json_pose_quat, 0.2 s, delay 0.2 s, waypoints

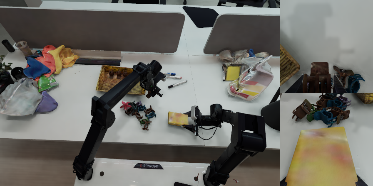R 286 -180 54, 15 92 -37, 99 -17 -2, 60. L 417 -5 122, 23 -20 -95, -69 -72 -2, 25. Camera -113 45 896, 56 2 -83, 5 -100 1
{"right": {"position": [0.286, -0.180, 0.054], "rotation": [0.369, -0.636, -0.530, -0.423], "gripper": 0.060}, "left": {"position": [0.417, -0.005, 0.122], "rotation": [0.051, 0.915, -0.371, 0.148], "gripper": 0.025}}

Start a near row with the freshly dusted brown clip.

{"right": {"position": [0.286, -0.180, 0.053], "rotation": [0.366, -0.637, -0.532, -0.422], "gripper": 0.021}, "left": {"position": [0.486, 0.065, 0.115], "rotation": [0.006, 0.969, -0.071, 0.235], "gripper": 0.018}}
